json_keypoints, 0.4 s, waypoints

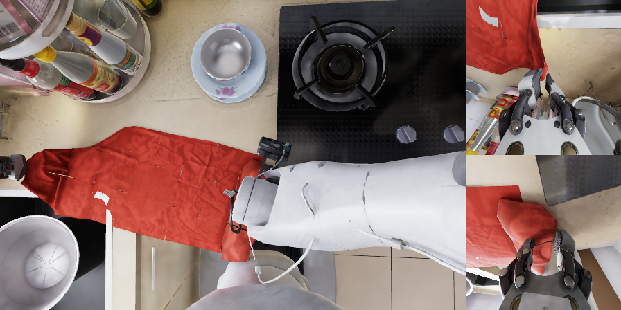R 220 4 13, -1 0 -100, -25 -97 0, 41. L 279 604 98, 0 -21 -98, 0 98 -21, 5. Camera 298 7 700, 2 12 -99, 1 -99 -12
{"right": {"points": [221.0, 4.6, 132.9, 227.5, 33.8, 12.7, 212.2, -25.0, 13.0]}, "left": {"points": [279.1, 630.0, 215.1, 278.8, 616.5, 95.2, 279.0, 592.3, 100.5]}}

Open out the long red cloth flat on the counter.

{"right": {"points": [221.1, 4.7, 133.9, 222.6, 13.8, 13.9, 217.6, -5.5, 14.0]}, "left": {"points": [279.1, 630.2, 215.1, 278.8, 614.4, 95.7, 278.9, 594.9, 99.9]}}
